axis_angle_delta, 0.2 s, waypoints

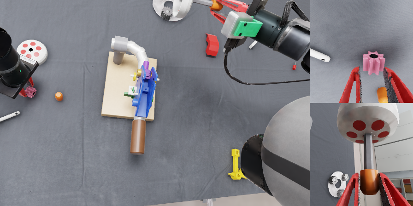R 492 -70 337, 72 60 -34, 49 -9 87, 20. L 420 373 43, -4 -7 -100, 89 -46 0, 26. Camera 153 198 700, 31 -25 -92, -10 -97 24

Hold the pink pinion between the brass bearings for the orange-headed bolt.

right position: 0.3 -0.3 0.1; rotation: 0.79 0.11 0.61 0.1; gripper: 0.0
left position: 0.1 -0.1 -0.3; rotation: -0.83 -0.48 0.30 0.2; gripper: 2.5
